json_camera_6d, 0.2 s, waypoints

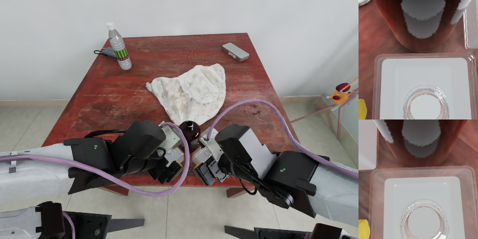R 97 124 455, -35 11 93, 76 -55 35, 87. L -37 113 458, 47 14 87, 66 61 -45, 88. Camera 502, -4 -57 -82
{"right": {"position": [0.097, 0.124, 0.455], "rotation": [-0.555, -0.825, -0.108, 0.756, -0.554, 0.349], "gripper": 0.087}, "left": {"position": [-0.037, 0.113, 0.458], "rotation": [0.591, -0.783, -0.193, 0.659, 0.606, -0.445], "gripper": 0.088}}

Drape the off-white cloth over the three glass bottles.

{"right": {"position": [0.121, 0.103, 0.405], "rotation": [-0.558, -0.822, -0.108, 0.751, -0.557, 0.355], "gripper": 0.088}, "left": {"position": [-0.069, 0.093, 0.413], "rotation": [0.591, -0.784, -0.189, 0.661, 0.605, -0.444], "gripper": 0.088}}
